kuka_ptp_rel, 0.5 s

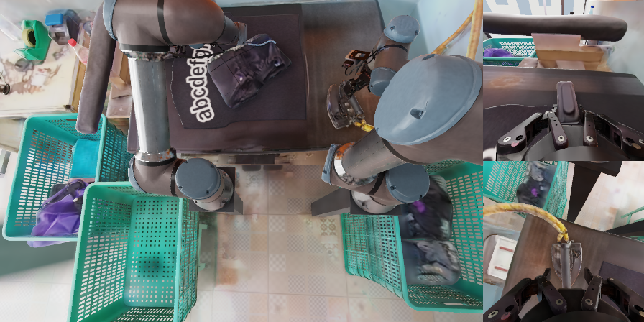R joints 73 -93 141 -138 -90 -35, 361 -253 158, 0 0 -100, -31 95 0, 76. L joints 83 -41 94 -135 -49 78, 658 505 45, -3 66 -75, 100 5 0, 50. Camera -134 98 1036, 25 8 -96, 2 -100 -8

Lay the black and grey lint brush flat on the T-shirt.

R: GRIP(76.0)
L: PTP_REL {A1 -6.57, A2 4.35, A3 -12.95, A4 12.43, A5 -0.26, A6 -5.84}
L: GRIP(10.6)
